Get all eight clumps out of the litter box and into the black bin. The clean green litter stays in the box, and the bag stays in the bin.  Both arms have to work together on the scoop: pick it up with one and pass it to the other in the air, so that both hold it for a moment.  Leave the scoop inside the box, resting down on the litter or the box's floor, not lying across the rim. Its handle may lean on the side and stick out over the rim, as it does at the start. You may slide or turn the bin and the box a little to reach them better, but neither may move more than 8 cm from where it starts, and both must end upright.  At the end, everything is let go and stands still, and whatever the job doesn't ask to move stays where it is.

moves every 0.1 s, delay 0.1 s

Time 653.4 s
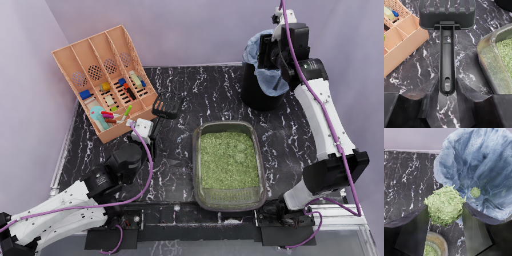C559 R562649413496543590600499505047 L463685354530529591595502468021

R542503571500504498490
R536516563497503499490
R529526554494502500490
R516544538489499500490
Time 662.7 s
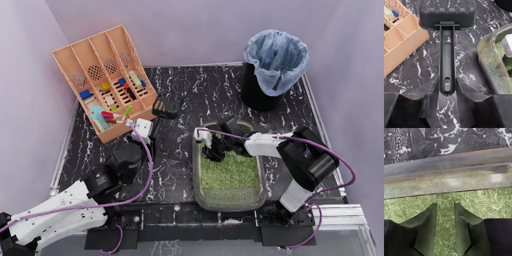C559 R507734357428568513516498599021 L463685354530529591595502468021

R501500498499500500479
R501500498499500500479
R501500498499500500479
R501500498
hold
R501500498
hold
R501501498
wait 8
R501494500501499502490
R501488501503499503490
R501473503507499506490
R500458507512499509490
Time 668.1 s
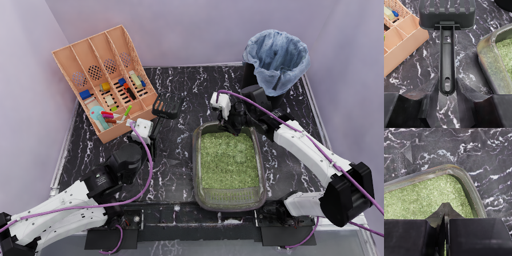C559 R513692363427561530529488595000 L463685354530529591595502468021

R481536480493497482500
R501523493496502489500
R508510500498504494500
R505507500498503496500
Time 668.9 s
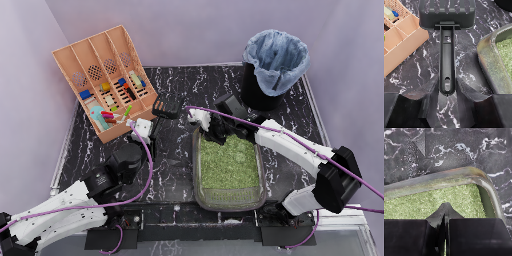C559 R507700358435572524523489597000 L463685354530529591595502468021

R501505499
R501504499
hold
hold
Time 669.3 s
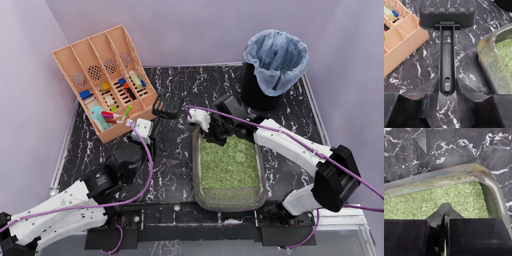C559 R508702357437574523523490597000 L463685354530529591595502468021

hold
R499513501501500501530
R499527501501500501530
R500541501501500501534
R501552499500500500510
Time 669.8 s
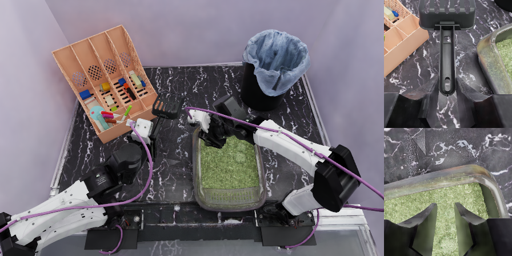C559 R508706357436574523523490597031 L463685354530529591595502468021

R499548501500500500512
R497540503502500502506
R495528504503500503507
R496522503503500503500
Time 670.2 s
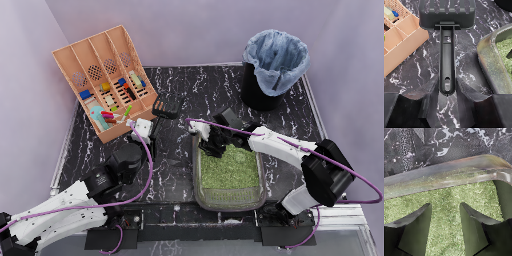C559 R508719357438575521524492597043 L463685354530529591595502468021

R497513502503500502500
R498509501
R500507499
R501508498
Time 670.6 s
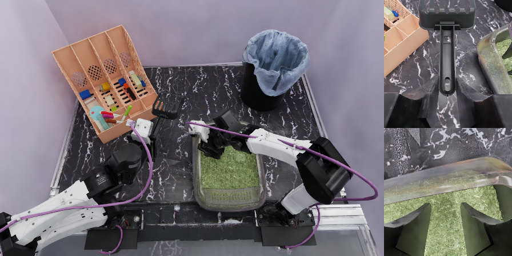C559 R507720358436573524524490597045 L463685354530529591595502468021

R502509497
R503509496
R503508496
R501505498
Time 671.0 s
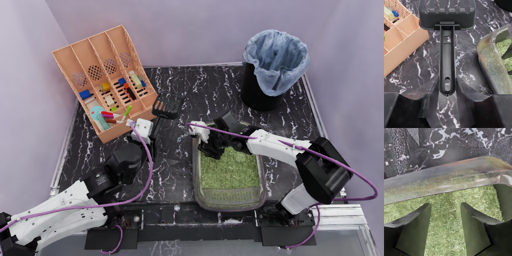C559 R508722357437574524524490596045 L463685354530529591595502468021

hold
hold
hold
hold
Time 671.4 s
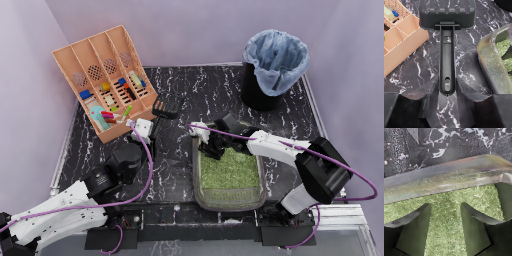C559 R508722358436573524525489596045 L463685354530529591595502468021

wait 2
R502513496496500497492
R503526494493500494492
R504533492491500493494
R505534492491500492500
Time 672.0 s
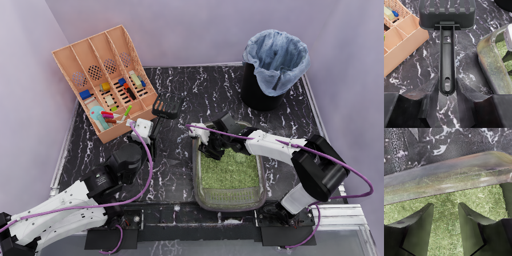C559 R508727357439576522525492597038 L463685354530529591595502468021

R504523493494499495500
R502515495496499496500
R501507497
R500503498
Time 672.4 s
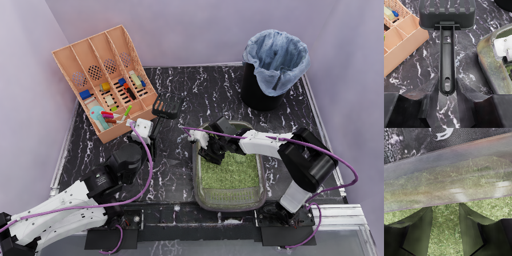C559 R510735355444581516525498597038 L463685354530529591595502468021

R500502498
R500502498
R500502498
R500502498
R500502498
R500502498
R500502498
R500502498
R500502498
R500502498
R500502498
R500502498499500499462
R500502498499500499462
R502502499499500499474
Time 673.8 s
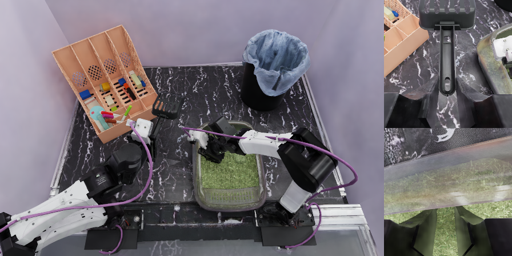C559 R509735355443581516524498597021 L463685354530529591595502468021

R502502499499500499479
R502502499499500499479
R502502499499500499479
R502502499
R502502499
R502502499
R502502499
R502502499
R502502499
R502502499
R502502499
R502502499
R502502499
R502502499
R502502499
R502502499
R501496500501500501490
R500490501502500502490
R497474504506500505490
R495459506509500509490
R495433506510500509490
R494410508510500509490
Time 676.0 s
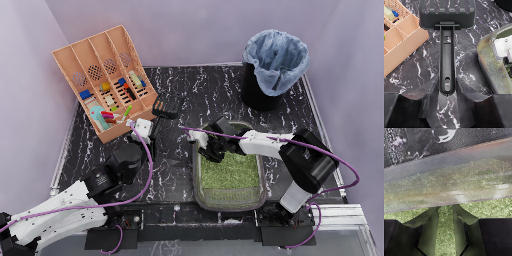C559 R509730355442579518524496597021 L463685354530529591595502468021

R497397510508502508490
R501394513508504508490
R519406521507513508490
R536418529506522508490
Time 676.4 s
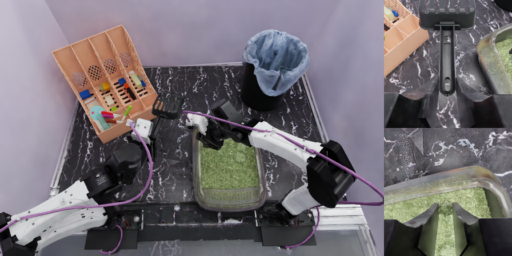C559 R506705359436573524525490596021 L463685354530529591595502468021

R549425543506532510490
R554424551509537513490
R553420555511539515490
R553417556513540516490
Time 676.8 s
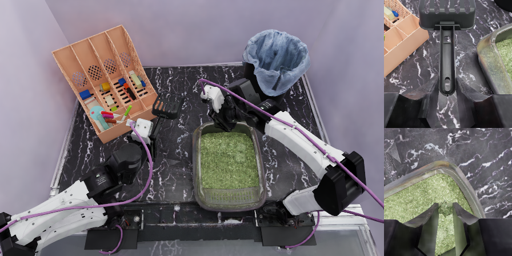C559 R520686373442567547554488583021 L463685354530529591595502468021

R552413557514540517490
R553413557515541517490
R554420557514540516490
R556429559512539515490
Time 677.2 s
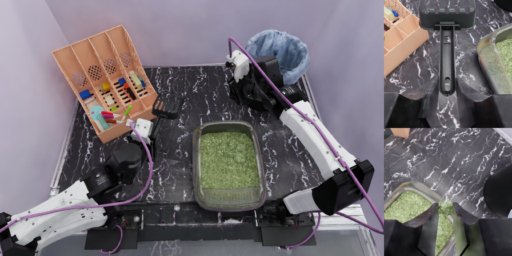C559 R533664390457553573582489556021 L463685354530529591595502468021

R560441560510537513490
R563447561509535511490
R566459561508531509490
R567467562507527507490
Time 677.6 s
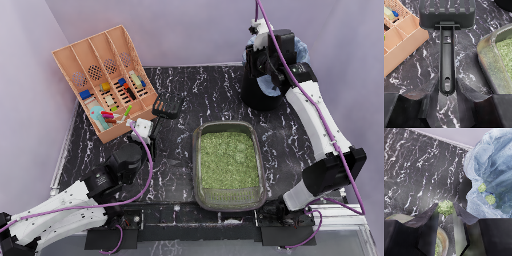C559 R549653410479546586596495526021 L463685354530529591595502468021

R569480562505523505490
R570487562504520503490
R561499554500515501490
R552508546498512501490
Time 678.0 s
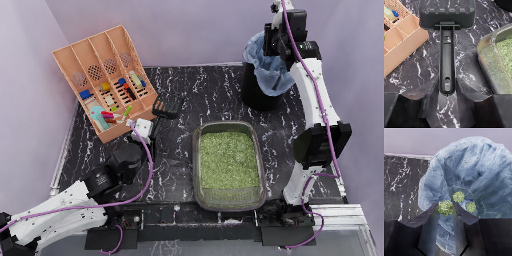C559 R568656432496548588600497506021 L463685354530529591595502468021

R536523531493508500490
R525535520490506500490
R517537511489504500490
R515532508490503500490
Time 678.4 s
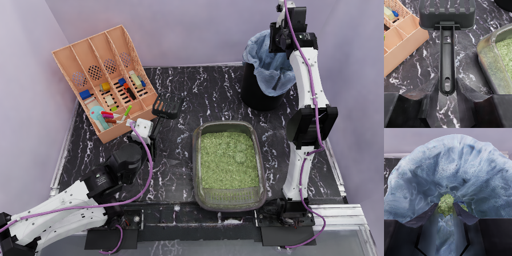C559 R575673442500560580600498502021 L463685354530529591595502468021

R515517506494503500490
R515504505498503500490
R514490501502503500522
R513480500504503500522
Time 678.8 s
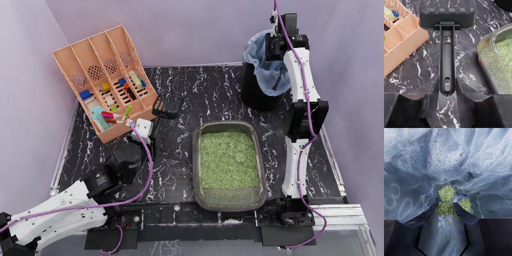C559 R575685443500570572600498502022 L463685354530529591595502468021

R513475501506503500521
R513474502507503500500
R513476502507503500500
R513477501506503500500
